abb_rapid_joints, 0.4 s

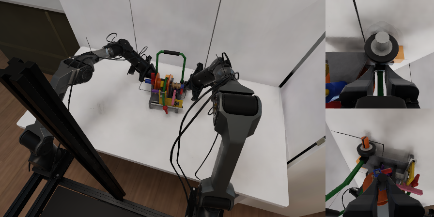R joints 10 112 -81 35 45 70, 432 -139 138, 26 47 -84, -94 -8 -33, 15. L joints -13 146 -123 -48 64 -88, 502 38 75, 6 -71 -70, 100 9 0, 18. Camera -159 -195 799, 55 16 -82, 29 -96 0
T_ROB_R: MoveAbsJ [10.0,112.0,-80.6,34.9,45.2,69.6], vmax, fine, tool0;
T_ROB_R: g_MoveTo 15.1;
T_ROB_L: MoveAbsJ [-12.8,145.6,-122.9,-47.7,63.8,-87.9], vmax, fine, tool0;
T_ROB_L: g_MoveTo 18.0;

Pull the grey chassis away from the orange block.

T_ROB_R: MoveAbsJ [9.7,113.8,-85.4,33.2,47.8,72.0], vmax, fine, tool0;
T_ROB_R: g_MoveTo 0.0;
T_ROB_L: MoveAbsJ [-13.0,145.5,-122.6,-47.8,63.7,-87.8], vmax, fine, tool0;
T_ROB_L: g_MoveTo 0.0;
